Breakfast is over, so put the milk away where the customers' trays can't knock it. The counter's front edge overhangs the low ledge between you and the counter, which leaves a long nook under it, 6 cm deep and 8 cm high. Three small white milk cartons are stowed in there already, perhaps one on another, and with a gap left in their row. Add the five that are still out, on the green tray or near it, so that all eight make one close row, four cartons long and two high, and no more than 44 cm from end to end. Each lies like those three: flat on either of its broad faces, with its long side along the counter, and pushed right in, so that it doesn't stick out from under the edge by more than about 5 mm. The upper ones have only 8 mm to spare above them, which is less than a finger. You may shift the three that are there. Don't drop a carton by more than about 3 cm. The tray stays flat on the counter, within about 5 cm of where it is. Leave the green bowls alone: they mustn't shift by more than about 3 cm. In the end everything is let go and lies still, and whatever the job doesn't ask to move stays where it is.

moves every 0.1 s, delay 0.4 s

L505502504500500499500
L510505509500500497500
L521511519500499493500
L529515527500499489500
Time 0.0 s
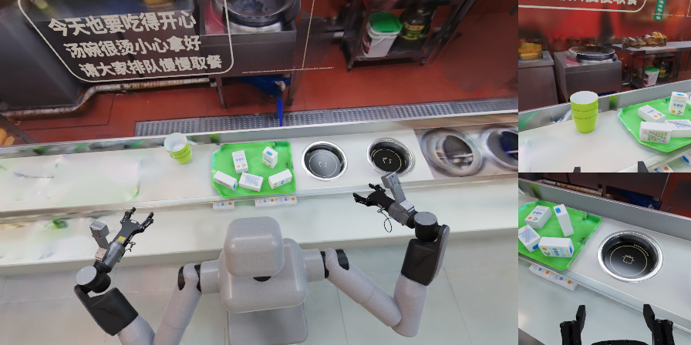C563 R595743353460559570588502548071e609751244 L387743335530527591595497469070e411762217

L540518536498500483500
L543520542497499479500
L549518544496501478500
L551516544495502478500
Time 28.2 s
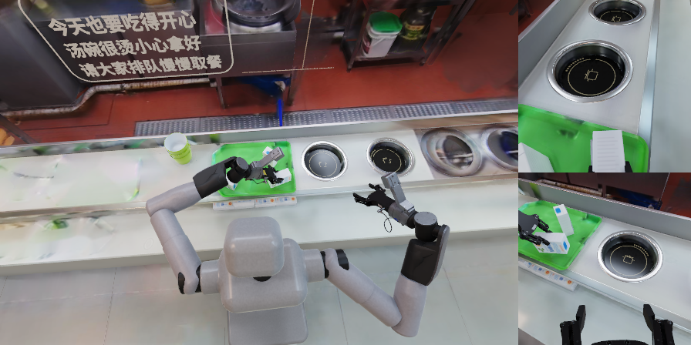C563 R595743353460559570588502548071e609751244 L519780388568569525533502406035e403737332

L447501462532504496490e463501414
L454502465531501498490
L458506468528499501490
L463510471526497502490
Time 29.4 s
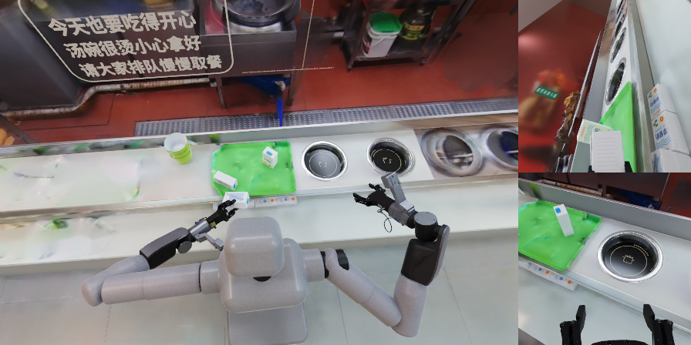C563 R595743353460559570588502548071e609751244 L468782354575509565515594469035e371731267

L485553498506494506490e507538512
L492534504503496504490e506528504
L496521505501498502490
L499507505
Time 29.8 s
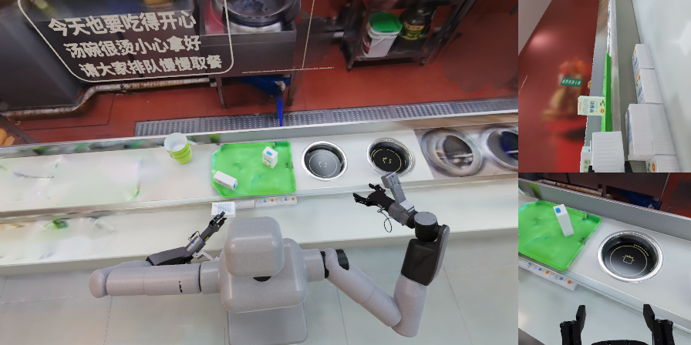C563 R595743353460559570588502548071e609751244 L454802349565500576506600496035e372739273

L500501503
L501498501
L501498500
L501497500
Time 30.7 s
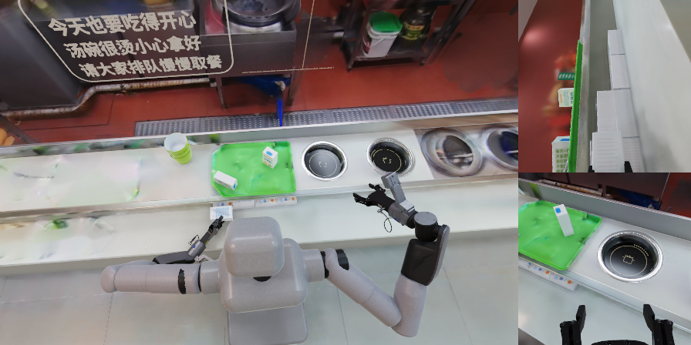C563 R595743353460559570588502548071e609751244 L451816350561500579500600500035e374749277

hold
L501500502
L501500505
L500500507
L499501509
L499501509
L499501509
L499501511
L499501512
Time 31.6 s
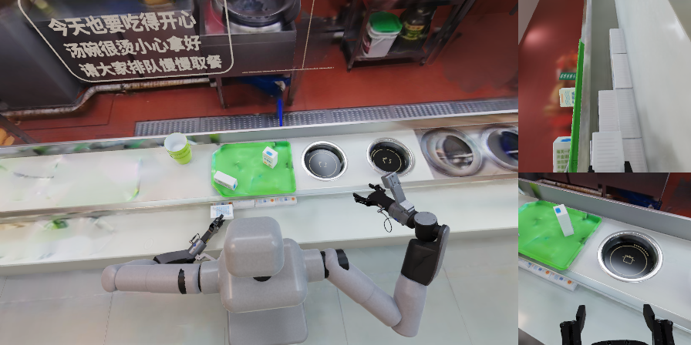C563 R595743353460559570588502548071e609751244 L451815352561499579500600501035e374750278

L499501515
L499501517
L499501517
L499501515
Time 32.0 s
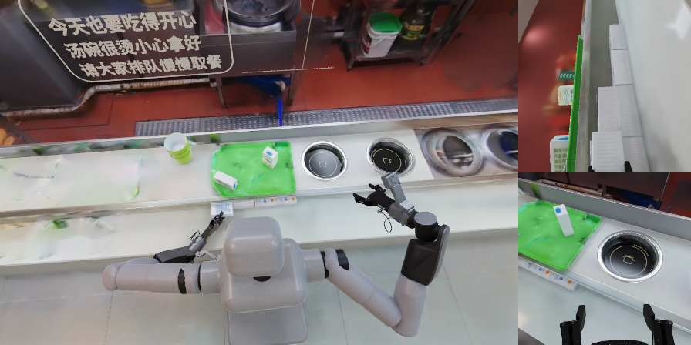C563 R595743353460559570588502548071e609751244 L451815356561499579500600501035e374750279

L499502511
L499503508
L499503504
L499502502
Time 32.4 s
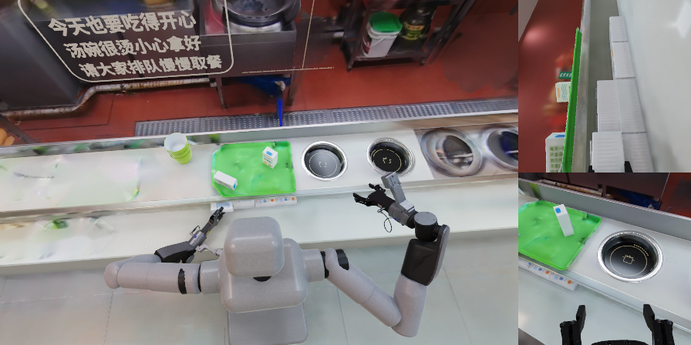C563 R595743353460559570588502548071e609751244 L451815362561499579500600501035e375752281

hold
hold
L499500501500500500518
L499500501500500500518
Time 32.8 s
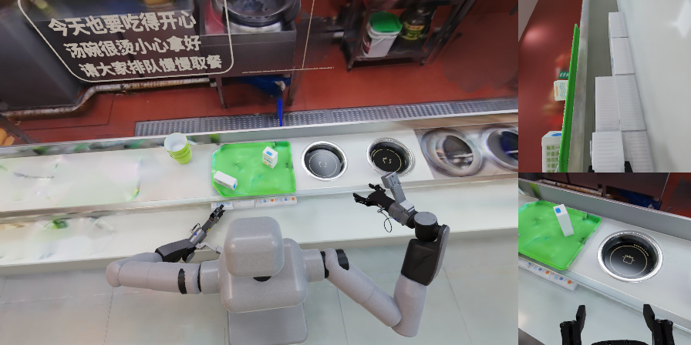C563 R595743353460559570588502548071e609751244 L451816365561499579500600501035e376753282

L499501501500500500514
L499502499
L499502499
hold
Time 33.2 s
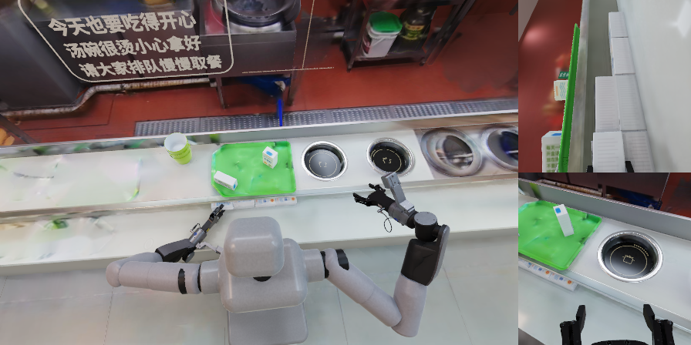C563 R595743353460559570588502548071e609751244 L451816365561499579500600501044e376753282

hold
L500501494
L500501489
L501501486
L501501486
L501500491500500500460
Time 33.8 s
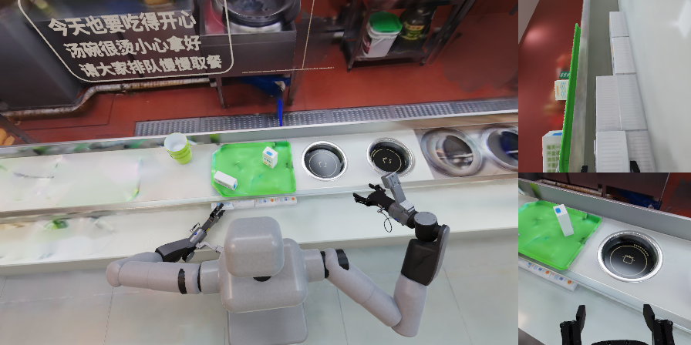C563 R595743353460559570588502548071e609751244 L450816365561499579500600501052e376753282

L501500496500500500460
L501500498500500499469
L501500498500500499489
L501501499
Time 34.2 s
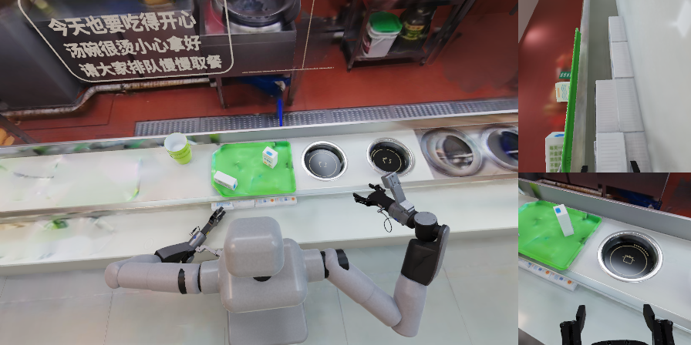C563 R595743353460559570588502548071e609751244 L450816361561499579500600501052e375752281

hold
hold
hold
L501500505
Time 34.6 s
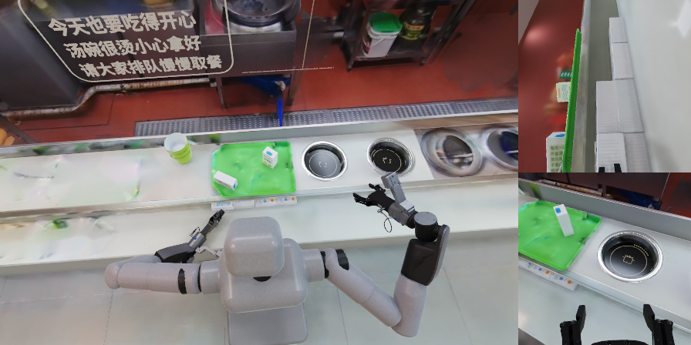C563 R595743353460559570588502548071e609751244 L451816360561499579501600501010e375752280

L502501510
L500499516
L498498519
L498498515
L499498511
L499498506
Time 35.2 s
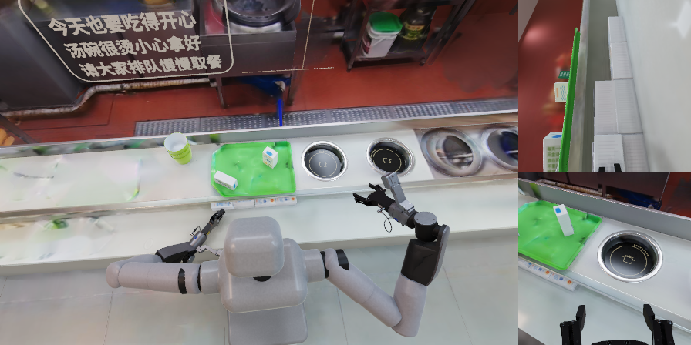C563 R595743353460559570588502548071e609751244 L451817362561499579501600500010e376753281

L499498504
L499498501
L499498498
L499498495
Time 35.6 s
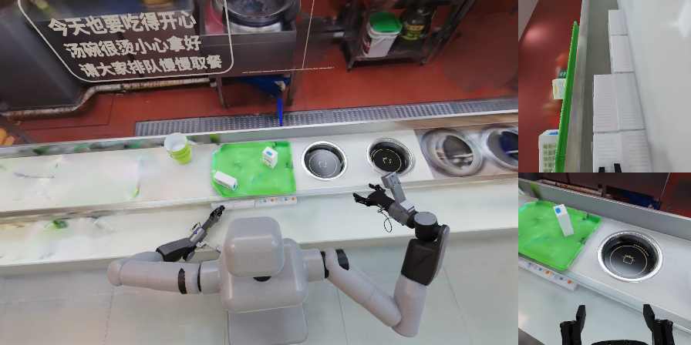C563 R595743353460559570588502548071e609751244 L451817366561499579501600501010e376754283

L500499493
L500500495
L500499498
hold
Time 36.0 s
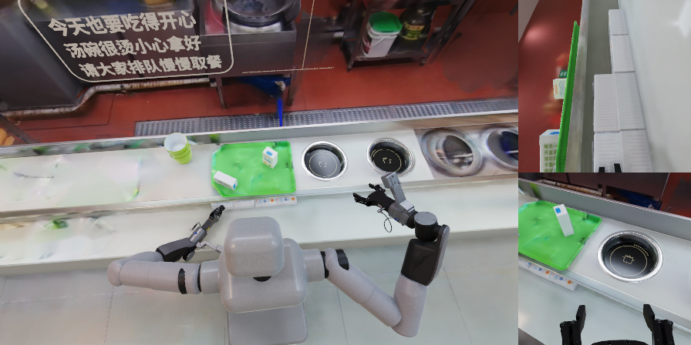C563 R595743353460559570588502548071e609751244 L451817366561499579501600501010e376754283

hold
hold
hold
R495503504501500501500 L500498495497500501500
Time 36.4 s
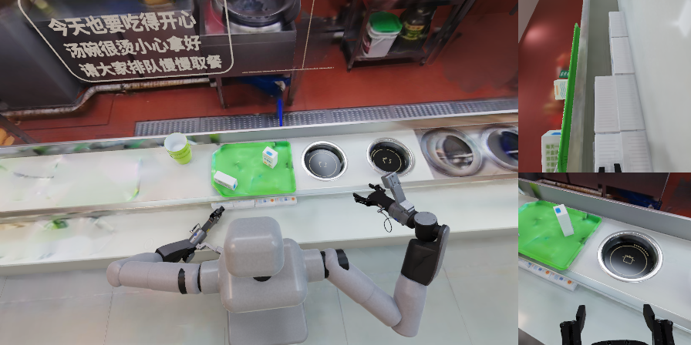C563 R595743353460559570588502548071e609752244 L450816364561499579501600501010e375752281

R490505508501499502500 L499497490494501502500
R477511516504498505492e498508502 L490490489485500501500
R468515524506497508492e496514503 L482484490476499500500
R459523530507496511494 L470473492471494498500
R453523534508496513500 L462466494469489497500
R449523535507496513500 L458462494472485496500
R449522536506496512500e503513517 L457461494474483495500
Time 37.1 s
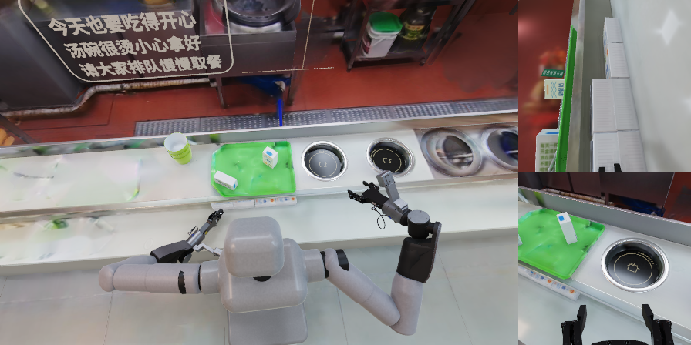C563 R589746358456554572587505549066e609755245 L448816360561514578500598483010e373743276

R449523536503495509500e512502523 L458463494476483494500
R449527536500495506500 L458462495479482494500e524452467
R449525536499493501500 L457463495480482493500e525457474
R450525536498492498500 L457468491479482492500
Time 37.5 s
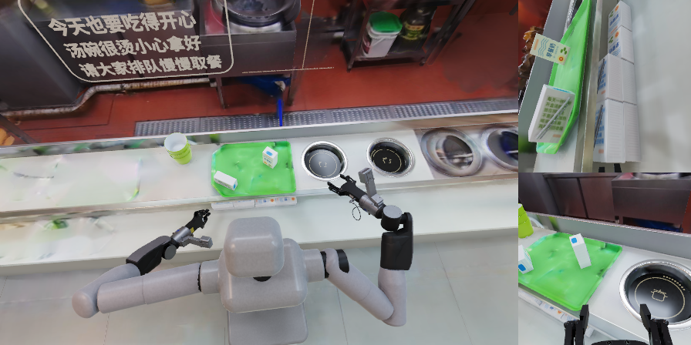C563 R571755372446538575584514553063e607764251 L433806356549546574514580441010e374719257

R453524536498490493500 L456467493482483490500
R456525534498488488500 L456466496484484489500
R463522530499487486500 L455458502488484482500
R470521527500487484500 L453456502490486478500e497517496
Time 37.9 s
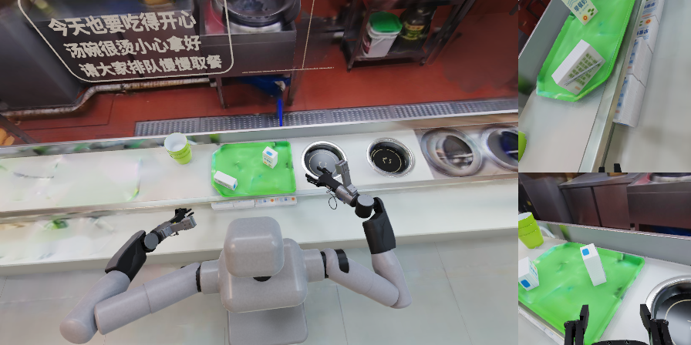C563 R553764385439534572579519558063e613763262 L418794352539563567538556426010e382703245

R475529527500488482500e470385586 L454464501493492481500
R467536527500487483500e461435581 L460470501497497484500
R471532515498490489500 L472479501499499490500
R484522508498496495500 L480487501500500495500
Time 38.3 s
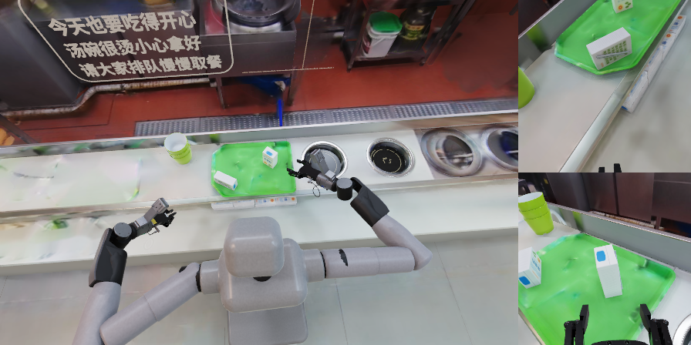C563 R533772399432541561570512570063e622734293 L400780347542572556566518427010e386710233

R493509504e497507510 L492493501
R498503501e503509501 L496497502
L500498501
hold
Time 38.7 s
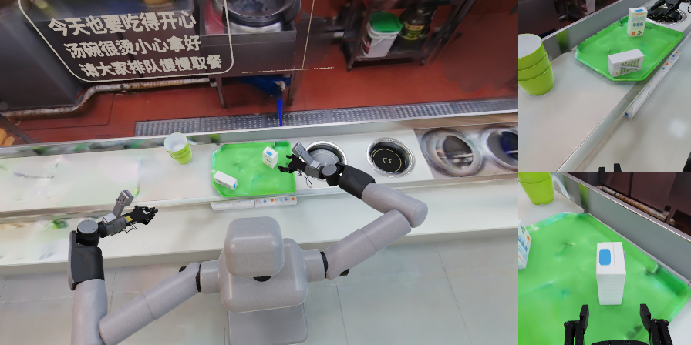C563 R523782408433552553561499579063e612708317 L386769346553565554571501430010e384713236

hold
hold
hold
hold
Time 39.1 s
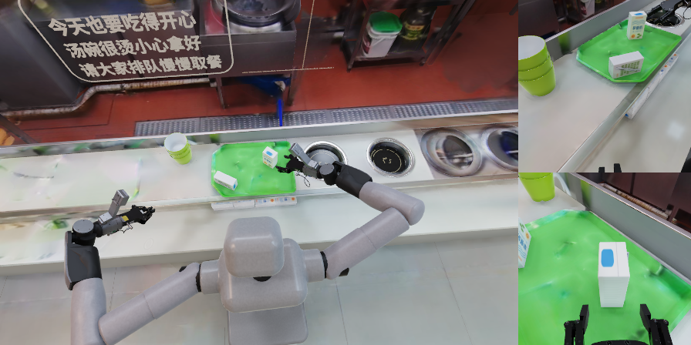C563 R522783408433553552561499579063e611709320 L385768346554565554571500430010e383713237

hold
R495505504
R490509507501501500500
R484512509e494513516
R482515510e493517518
R485514509
R488511507
R492506505e499513506
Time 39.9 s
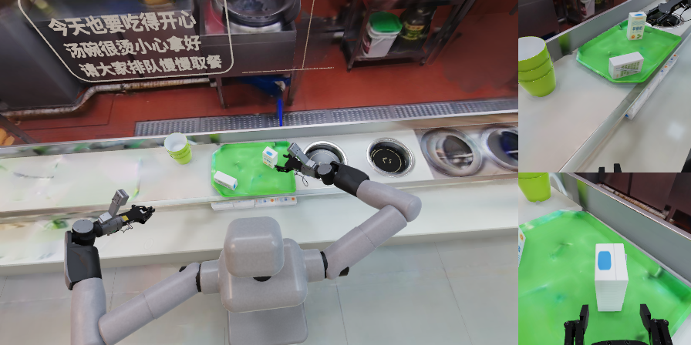C563 R520785410434553553562498579063e610709322 L385768346554564554571500430010e383713237

R494504503e503516502
R498503501499501501462
R499502500499500501462
R500500500500500500474
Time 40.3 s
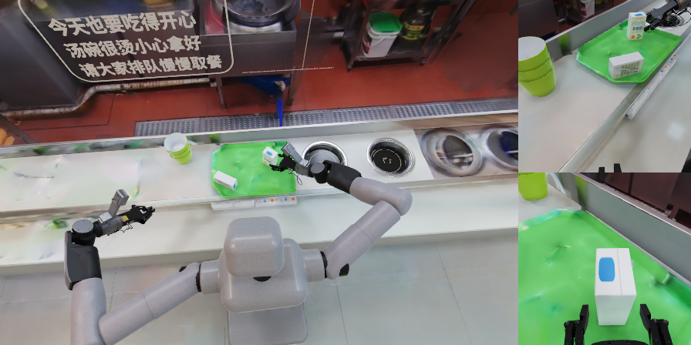C563 R515789414434553553562498579063e607713328 L385768346554564554571500430010e383713237

R500500500500500500489
R499500500500500500490
R499500499500500500490
hold
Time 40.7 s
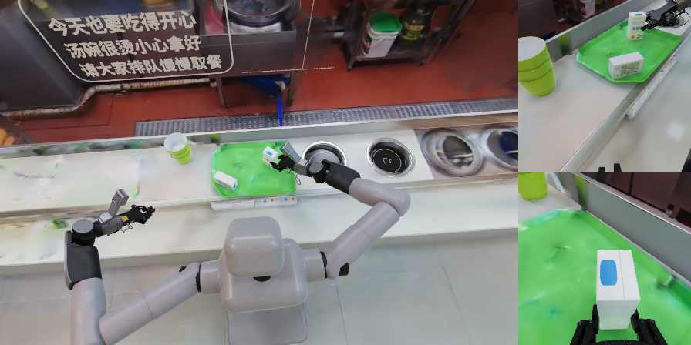C563 R513790415434553553562499579036e607717329 L385768346554564554571500430010e383713237

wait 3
R499493499499500501490
R500487499
R504476492492499506490
R508468485485498512490e516506478
R518468472480500519490e525515464
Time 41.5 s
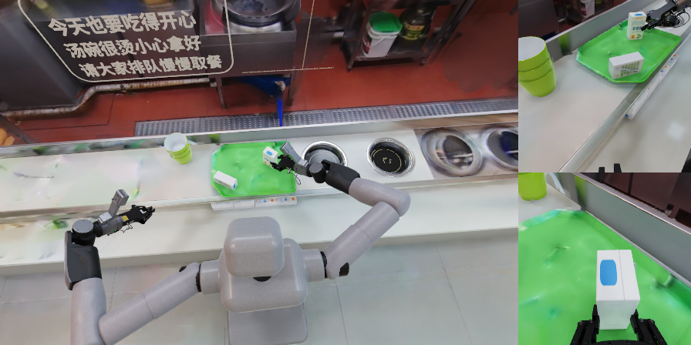C563 R513790415434553553562499578035e608717328 L385768346554564554571500430010e383713237

R526474459476503524490
R528487447477507524490
R525490444480510525490
R518500438482514525490
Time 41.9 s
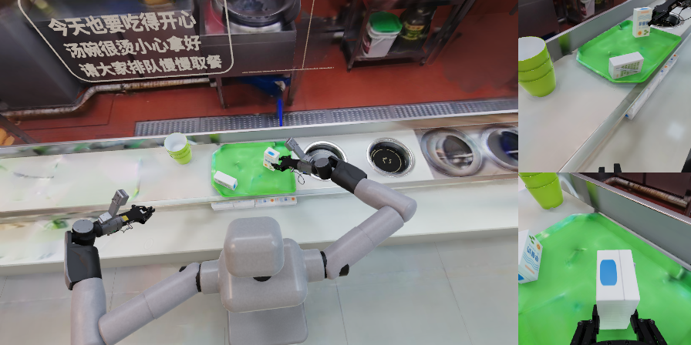C563 R515783407426554541559520578035e612719321 L385768346554564554571500430010e383713237

R513507438484519523490
R501517438486522522490
R493521441487524522490
R484527447488522520490
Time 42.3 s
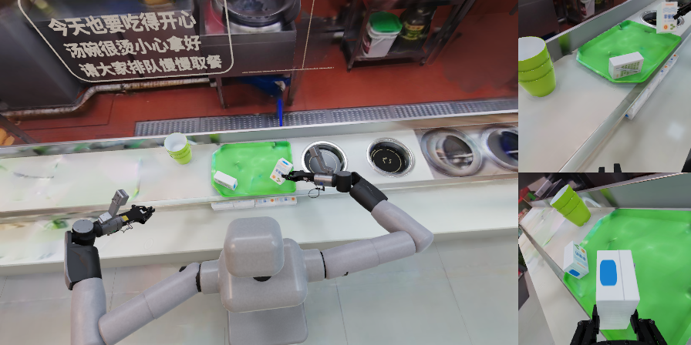C563 R525778386414539534552563558035e622728298 L385768346554564554571500430010e383713237

R480529456490520518490e484519459
R474532464492517517490e486532478
R471528475494516518490
R465533483495514519490
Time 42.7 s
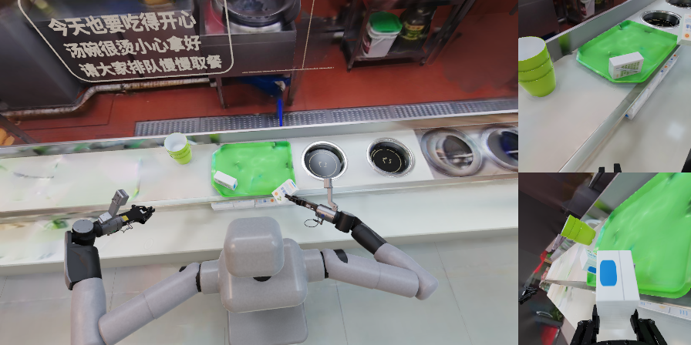C563 R526785363419522554543586529035e622740267 L385768346554564554571500430010e383713237

R461538490495514520490
R464535506496512519490
R471531518496510517490
R483520522498506511490
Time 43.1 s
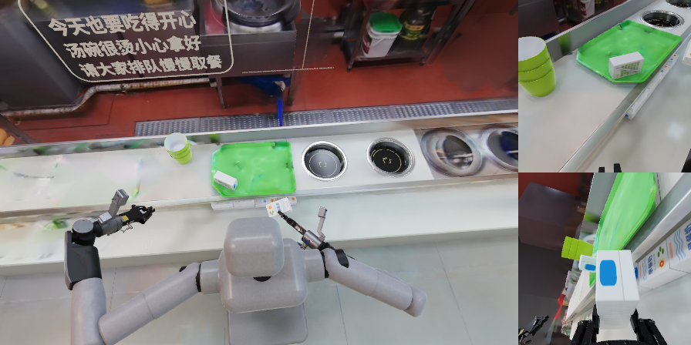C563 R517799349431512571526596510035e615752256 L385768346554564554571500430010e383713237

R492511519500503506490e476522502
R498502512e488510500
R500499505
R500498502
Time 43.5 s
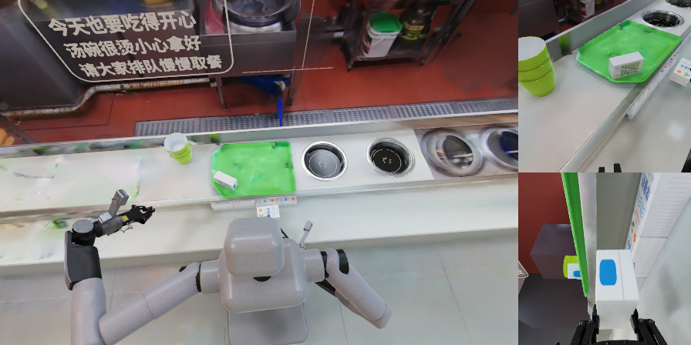C563 R504814350441503580504600499035e597775249 L385768346554564554571500430010e383713237

hold
hold
hold
hold
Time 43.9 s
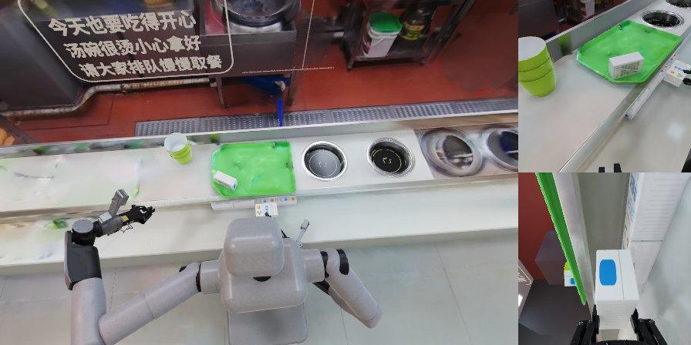C563 R503816354442501582500600499035e592780249 L385768346554564554571500430010e383713237

R502500502
R503500504
R502500507
R501500508
R500500509
R500500509
R500500510
R500500512
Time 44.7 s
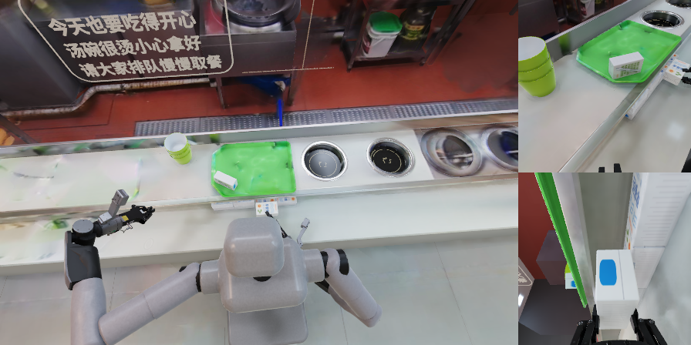C563 R503815356442500581500600500035e592780250 L385768346554564554571500430010e383713237

R500500515
R500500518
R500500517
R500500516
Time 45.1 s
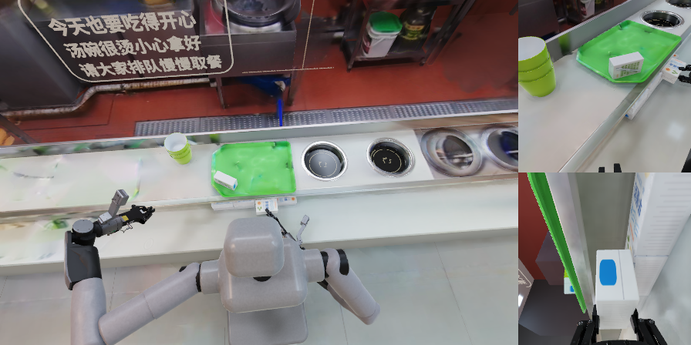C563 R503816359442500581500600500035e591782252 L385768346554564554571500430010e383713237

R500501512
R500502509
R500502504
hold
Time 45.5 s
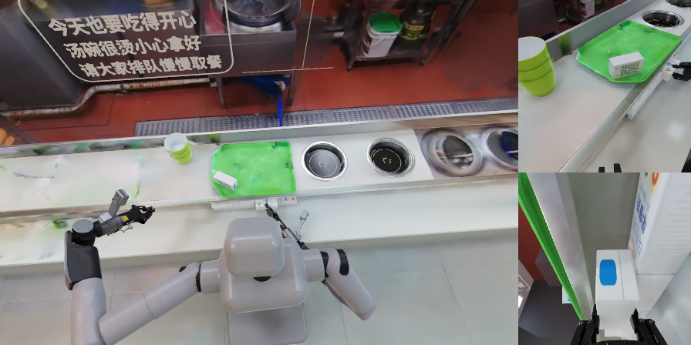C563 R503816365442500581500600500035e590785255 L385768346554564554571500430010e383713237

hold
hold
R500501500500499500519
R500501500500499500519
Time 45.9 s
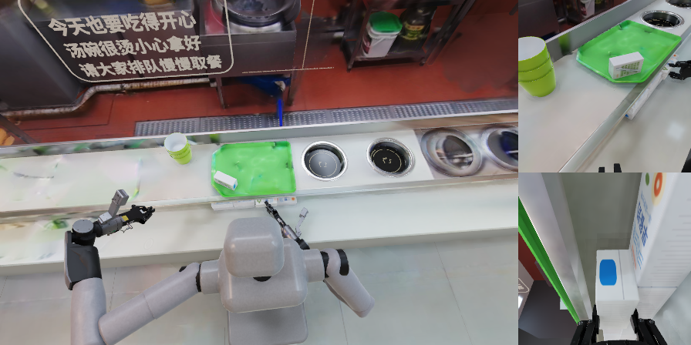C563 R502816368442500582500600500035e589786257 L385768346554564554571500430010e383713237

R500500500500500500514
hold
hold
hold
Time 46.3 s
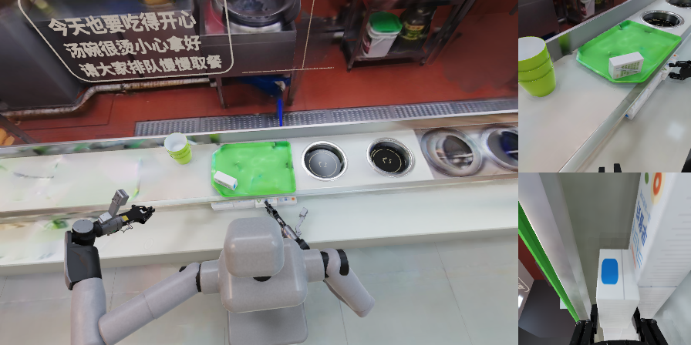C563 R502816368441500581500600500045e589786257 L385768346554564554571500430010e383713237

hold
R501500495
R501500490
R500501485
R499502484
R499502489499499500460
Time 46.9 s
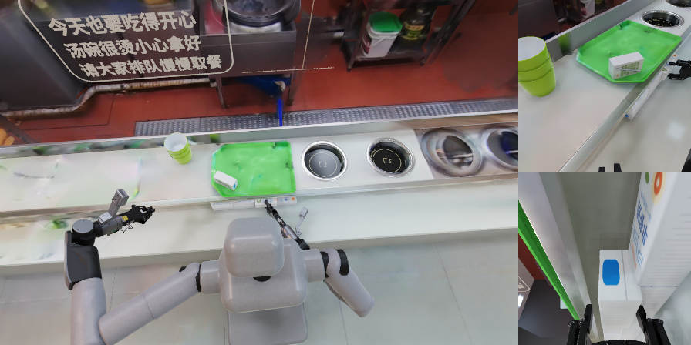C563 R502816368441500581500600500053e589786257 L385768346554564554571500430010e383713237

R499502495499499500460
R499501498500499500470
R499501499500500500489
R499501499
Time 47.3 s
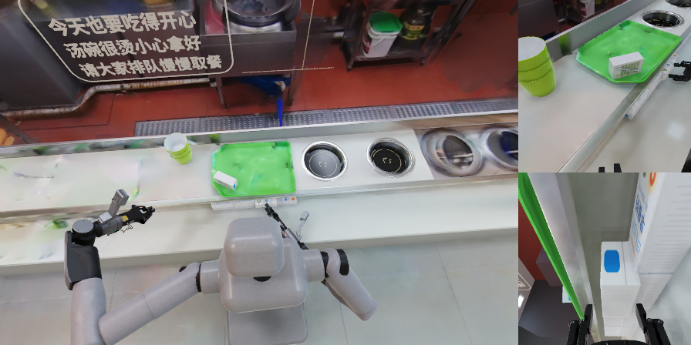C563 R503816364442500582500600500053e590784255 L385768346554564554571500430010e383713237

R499502498
R499502498
hold
R497501502
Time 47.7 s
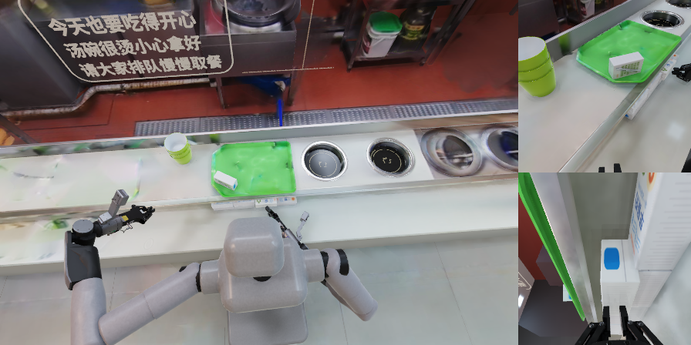C563 R503816363442500581500600500011e591784254 L385768346554564554571500430010e383713237

R496501505
R496500511
R497500515
R498499515
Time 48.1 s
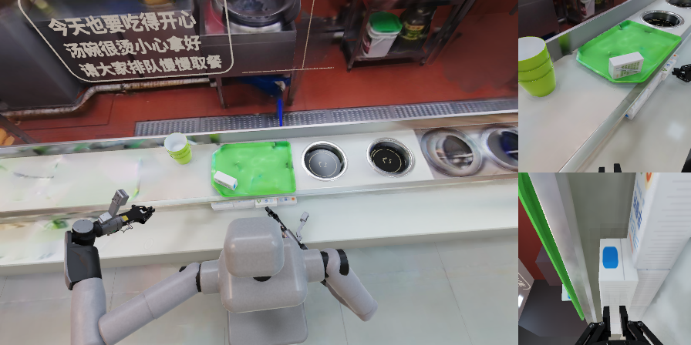C563 R503816363442500581500600500011e590784254 L385768346554564554571500430010e383713237

R499499513
R500499510
R500499508
R500499505
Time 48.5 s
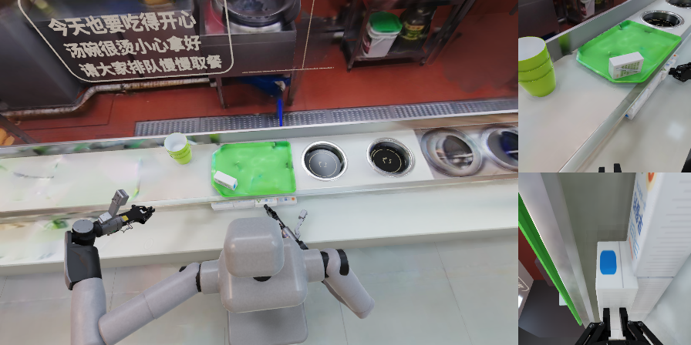C563 R501817367442500581500600500011e589786256 L385768346554564554571500430010e383713237

R501499504
R502499501
R502499498
R502499495
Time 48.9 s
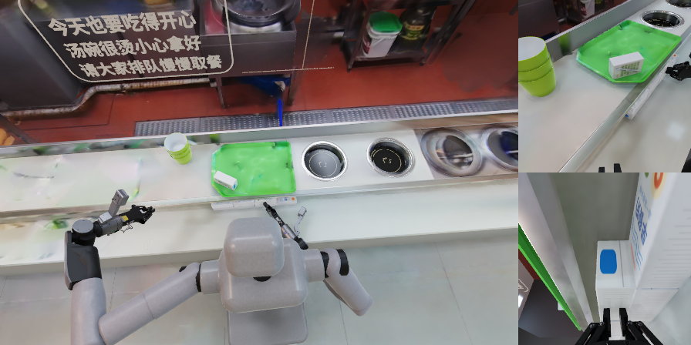C563 R501817369441500581500600500010e588788258 L385768346554564554571500430010e383713237

R501499493
R501499495
R500499498e497499495
Re497500496
hold
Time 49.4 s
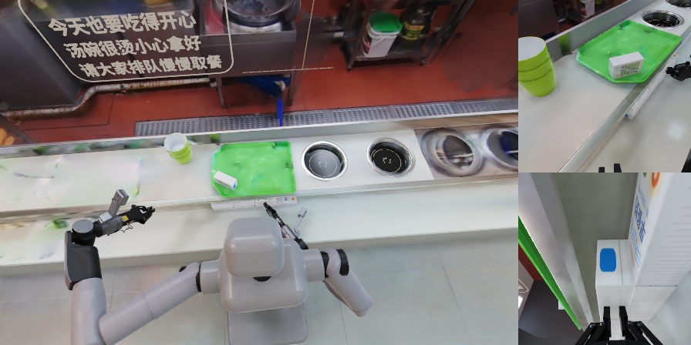C563 R501817368442500581500600500010e588787257 L385768346554564554571500430010e383713237

hold
hold
hold
hold
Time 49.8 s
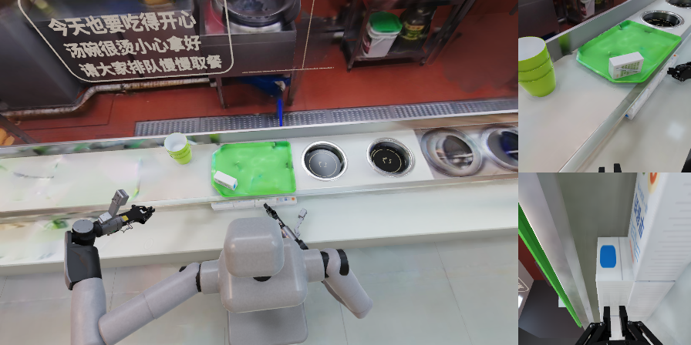C563 R501817367442500581500600500010e588787256 L385768346554564554571500430010e383713237

R500497496501496498500
R499494491502493497500
R497482487504486492500
R493472485505479488500
R489458489509474481540
R485450493512472477540
R480446502516475474540e524487545
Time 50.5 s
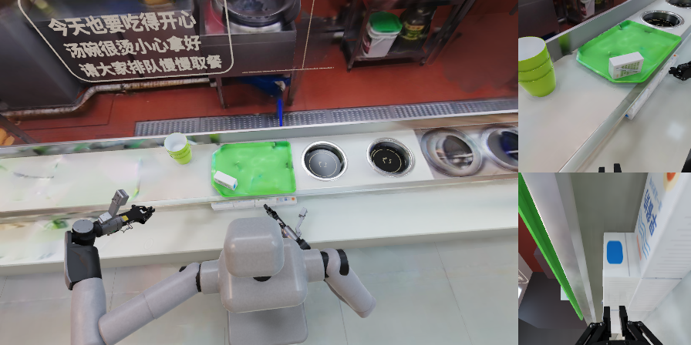C563 R500815365436501577503600502010e592784258 L385768346554564554571500430010e383713237

R476450509519479472521e508501551
R472454519524484472509
R470459526527487472500
R466465531528488474500
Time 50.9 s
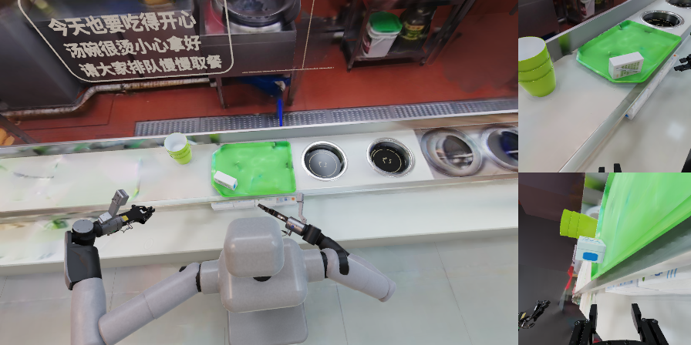C563 R495800360414516549528594518048e606776271 L385768346554564554571500430010e383713237

R464468535529489475500
R464477537526487473500
R463480537524484473500
R467485535520484476500
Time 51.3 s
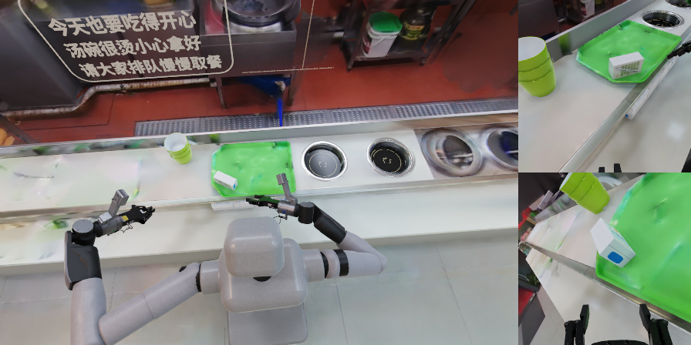C563 R484787366416539538555565553062e603779295 L385768346554564554571500430010e383713237

R470490528515484479500
R479497520509489486500e485460543
R486500514505494492500e495465528
R495502508503497495500
